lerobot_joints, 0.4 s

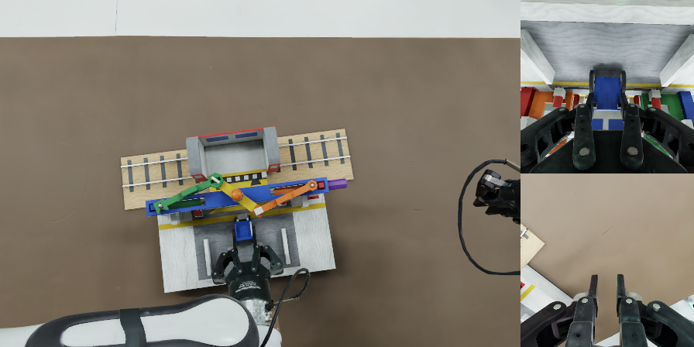R joints 92 -50 -66 -114 -43 88 73, 494 -384 259, 0 0 -100, -59 -81 0, 20. L joints 31 47 -99 -136 97 98 61, 428 37 112, 69 10 -71, -15 99 -1, 37. Camera 454 15 873, 15 -1 -99, 0 -100 1
{"right_j1.pos": 92.3, "right_j2.pos": -49.9, "right_j3.pos": -65.8, "right_j4.pos": -114.4, "right_j5.pos": -43.3, "right_j6.pos": 88.4, "right_j7.pos": 73.1, "right_grip.pos": 23, "left_j1.pos": 31.3, "left_j2.pos": 47.4, "left_j3.pos": -98.7, "left_j4.pos": -136.2, "left_j5.pos": 96.7, "left_j6.pos": 97.5, "left_j7.pos": 61.2, "left_grip.pos": 42}

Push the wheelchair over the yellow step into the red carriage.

{"right_j1.pos": 92.3, "right_j2.pos": -49.9, "right_j3.pos": -65.8, "right_j4.pos": -114.4, "right_j5.pos": -43.3, "right_j6.pos": 88.4, "right_j7.pos": 73.1, "right_grip.pos": 22, "left_j1.pos": 31.5, "left_j2.pos": 47.8, "left_j3.pos": -98.9, "left_j4.pos": -136.3, "left_j5.pos": 96.9, "left_j6.pos": 97.3, "left_j7.pos": 61.3, "left_grip.pos": 54}
